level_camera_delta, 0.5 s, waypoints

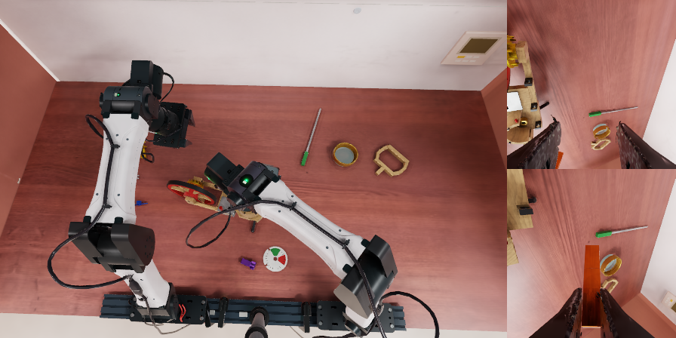R 43 729 265, 33 81 48, 15 -55 82, 14. L -170 680 377, 30 92 26, 17 -32 93, 43. Camera 934, -1 93 38, 100 1 0

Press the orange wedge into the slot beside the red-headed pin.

R442502476478429479486 L500500500500500500501
